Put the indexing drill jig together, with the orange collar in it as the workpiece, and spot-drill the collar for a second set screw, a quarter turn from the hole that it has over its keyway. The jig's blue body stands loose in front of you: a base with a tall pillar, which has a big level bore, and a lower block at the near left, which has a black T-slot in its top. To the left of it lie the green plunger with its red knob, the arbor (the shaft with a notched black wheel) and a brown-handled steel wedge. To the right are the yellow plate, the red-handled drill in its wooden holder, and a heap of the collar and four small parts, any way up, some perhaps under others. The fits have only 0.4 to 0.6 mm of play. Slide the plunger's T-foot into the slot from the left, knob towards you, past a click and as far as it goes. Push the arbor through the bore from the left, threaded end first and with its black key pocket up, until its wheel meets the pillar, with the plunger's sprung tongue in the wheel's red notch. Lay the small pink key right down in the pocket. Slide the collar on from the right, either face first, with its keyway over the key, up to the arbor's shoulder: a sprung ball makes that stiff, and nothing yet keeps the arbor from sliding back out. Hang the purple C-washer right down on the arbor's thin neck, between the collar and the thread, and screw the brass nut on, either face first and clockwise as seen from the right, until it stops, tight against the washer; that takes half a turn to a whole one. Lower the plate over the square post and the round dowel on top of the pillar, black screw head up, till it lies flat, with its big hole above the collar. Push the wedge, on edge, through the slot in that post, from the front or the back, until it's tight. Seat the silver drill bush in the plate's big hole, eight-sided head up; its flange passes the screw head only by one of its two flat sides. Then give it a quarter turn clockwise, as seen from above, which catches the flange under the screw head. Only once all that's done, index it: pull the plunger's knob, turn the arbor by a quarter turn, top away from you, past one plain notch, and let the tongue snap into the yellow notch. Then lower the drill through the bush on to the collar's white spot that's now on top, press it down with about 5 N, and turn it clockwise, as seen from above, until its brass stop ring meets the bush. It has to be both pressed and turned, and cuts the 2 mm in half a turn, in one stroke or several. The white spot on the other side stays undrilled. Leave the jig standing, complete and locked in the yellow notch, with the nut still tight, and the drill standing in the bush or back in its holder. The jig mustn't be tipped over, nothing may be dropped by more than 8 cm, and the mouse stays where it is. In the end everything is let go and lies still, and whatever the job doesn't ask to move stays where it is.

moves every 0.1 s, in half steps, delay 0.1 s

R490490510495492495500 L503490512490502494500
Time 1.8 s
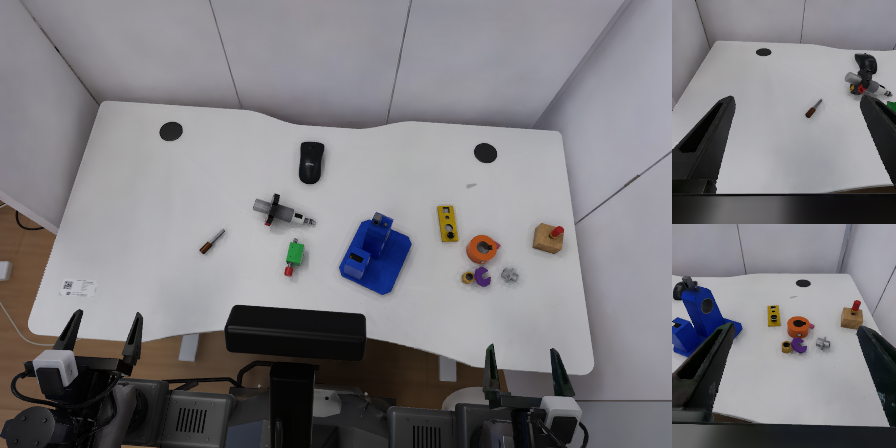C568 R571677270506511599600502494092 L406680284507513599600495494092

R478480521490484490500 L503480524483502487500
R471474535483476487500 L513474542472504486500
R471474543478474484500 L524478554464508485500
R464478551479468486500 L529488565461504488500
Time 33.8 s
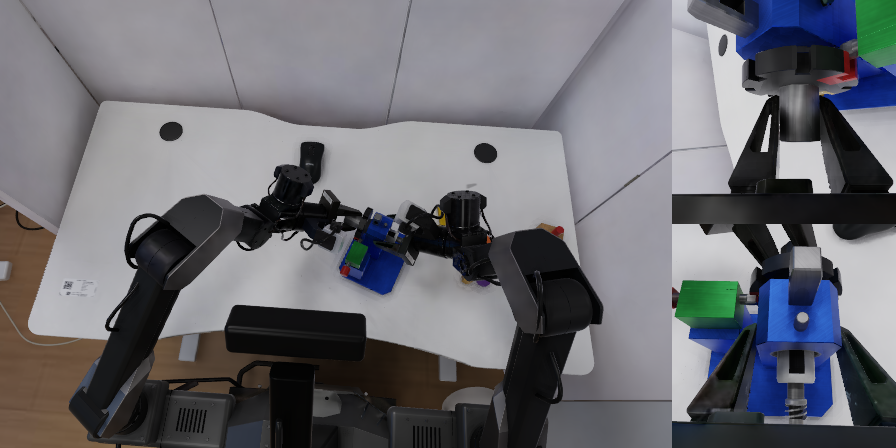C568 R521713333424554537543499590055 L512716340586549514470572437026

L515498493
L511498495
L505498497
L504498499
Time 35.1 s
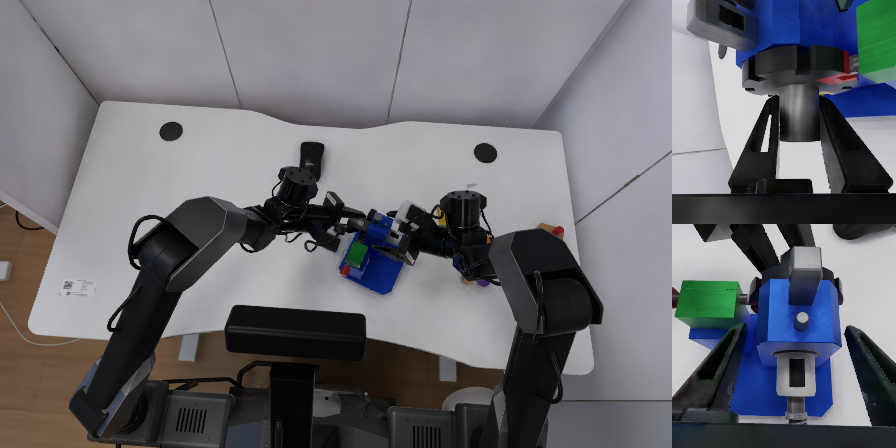C568 R521713333424554537543499590074 L513716339586549514470572437026

hold
hold
R514490491
R531478483
R546476484495508505500
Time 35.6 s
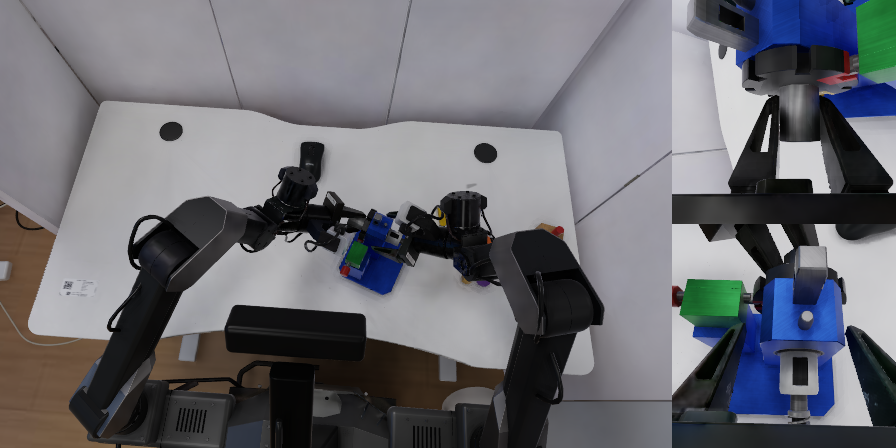C568 R522712332424554536542500591075 L513716339586549514470572437026

R549480491490518508500
R548494494482526512500
R542502495479528515500
R542506497479530517500
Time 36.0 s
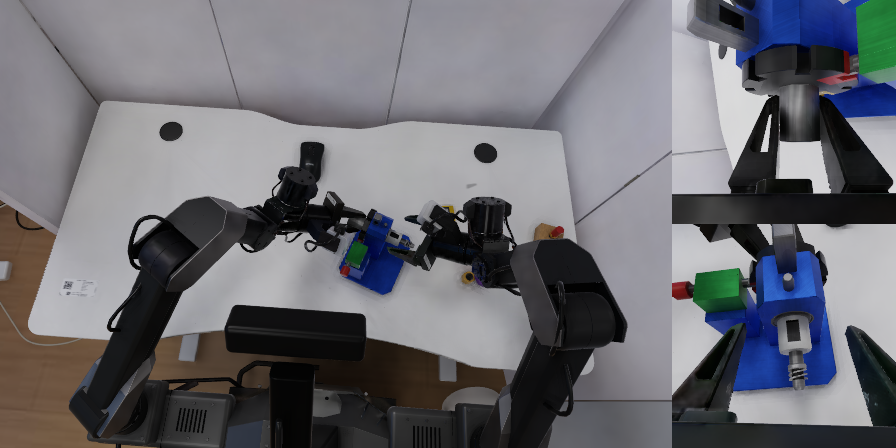C568 R530709330425552540553512584075 L513716339586549514470572437026

R542506497479530517500
R542508495481530514500
R540506495481530514500
R542506497479530515500
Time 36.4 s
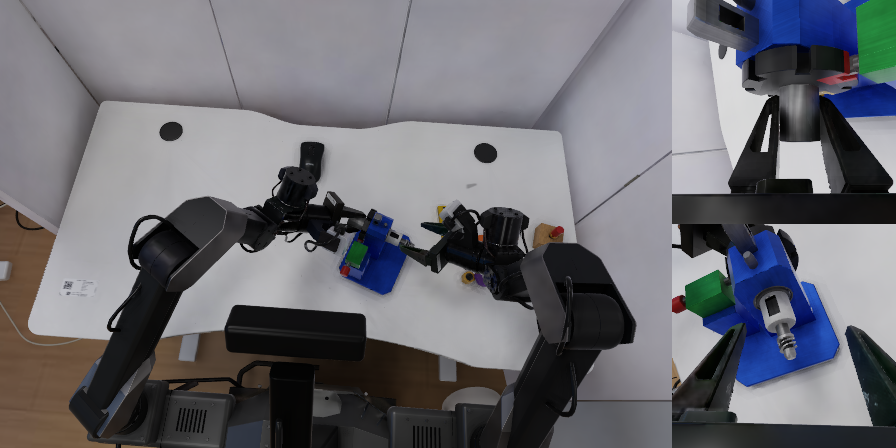C568 R538710330428550548566531568075 L513716339586549514470572437026

R545508498479530515500
R545508498479532515500
R542508497478532513500
R542508497478530513500
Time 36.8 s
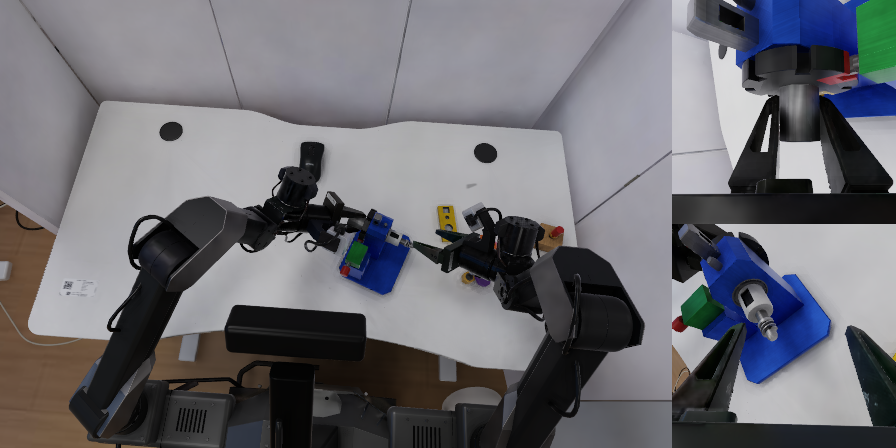C568 R545712329433550555574549546075 L513716339586549514470572437026

R542506497481530514500
R542506497481532514500
R542508495479530515500
R542506495479530515500
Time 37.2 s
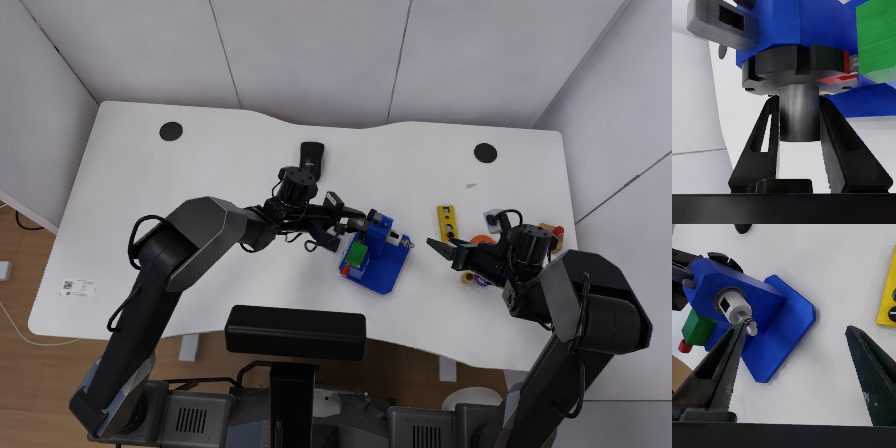C568 R553713328439551560574563522075 L513716339586549514470572437026

R542508497479532515500
R542508495479530515460
R542508495479530515460
R544506496479532515460
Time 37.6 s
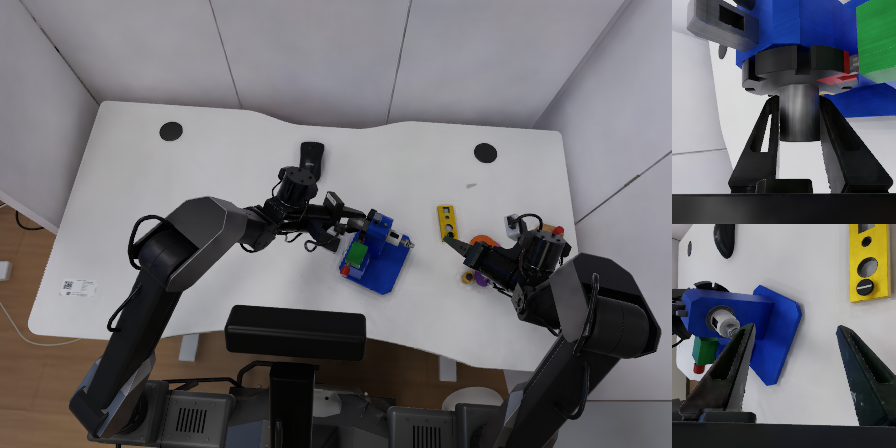C568 R560715328445554564568573496051 L513716339586549514470572437026

R543504499481530514475
R543504499481530514488
R543504499479530515500
R543504499479530515500
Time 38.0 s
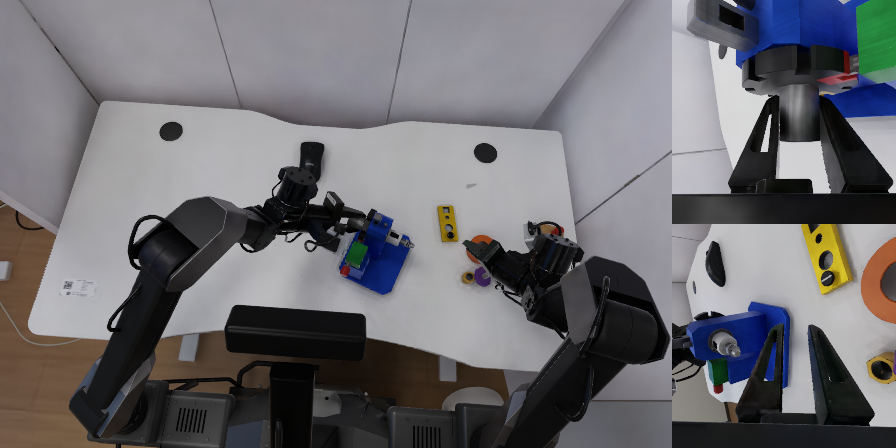C568 R567716327452558566555578471018 L513716339586549514470572437026

R545504498481532514500
R545504498480530513500
R543504499478530513500
R543502501481530514500
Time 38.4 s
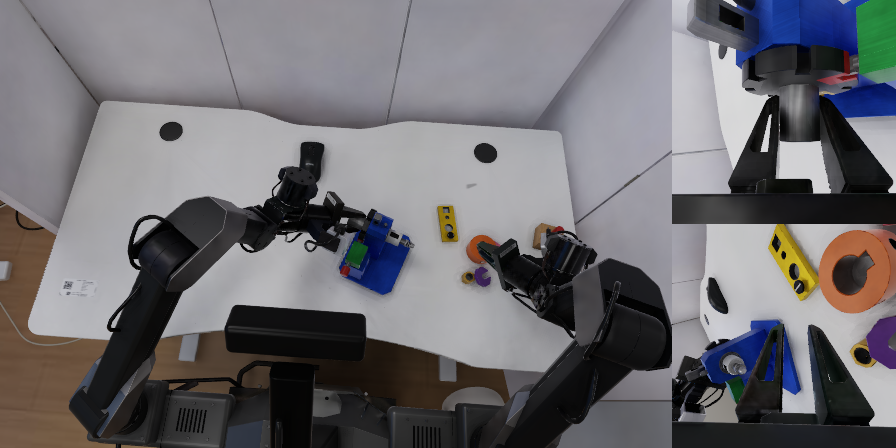C568 R575718326459564565538577448018 L513716339586549514470572437026

R543502499481530514500
R544506496479532515500
R544508496479530515500
R544508496479530515500
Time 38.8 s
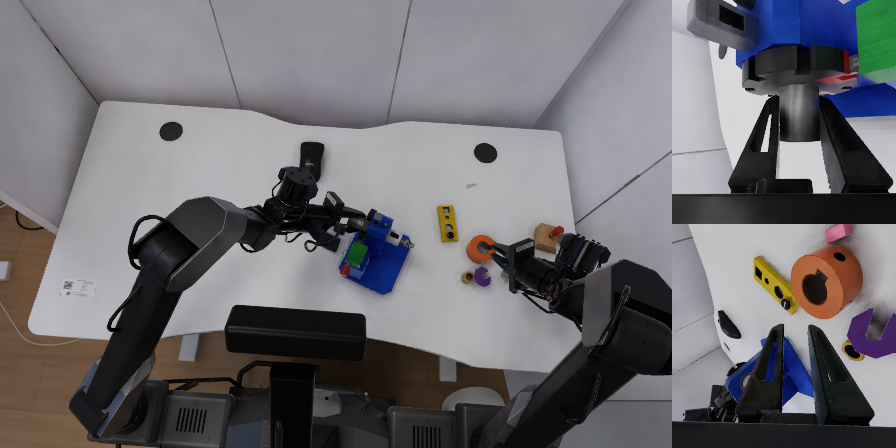C568 R582719325464569563516571431018 L513716339586549514470572437026

R545506498479530515500
R542506497479530515500
R545506498478530513500
R540508497480528513500
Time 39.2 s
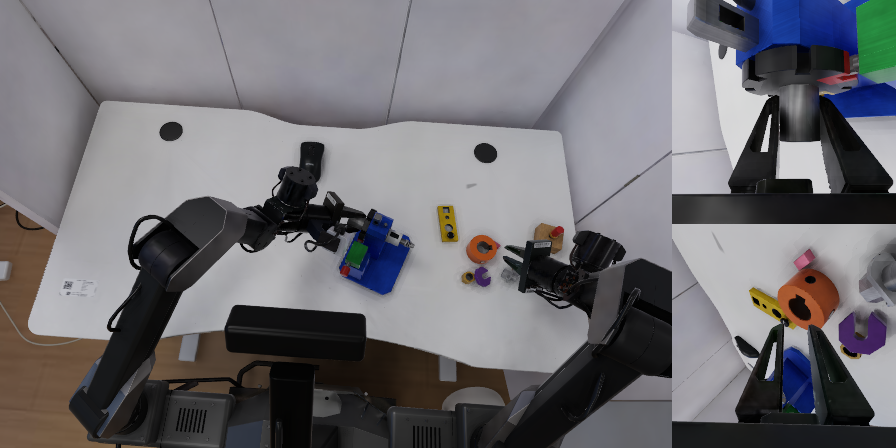C568 R590720324469575558493559420018 L513716339586549514470572437026

R536508498482526512500
R526506498488518509500
R517508504493510504500
R510512508496508501500
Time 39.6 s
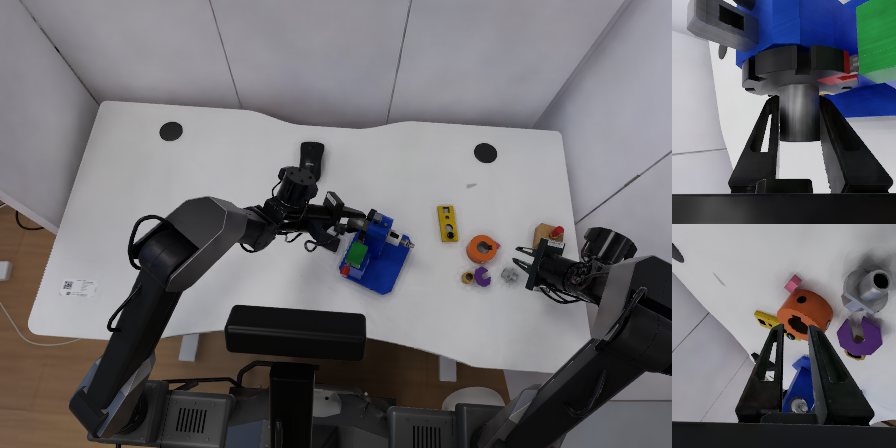C568 R595722324471578555477550416018 L513716339586549514470572437026

R506514509496506501500
R500512508
R495512507
R495514505
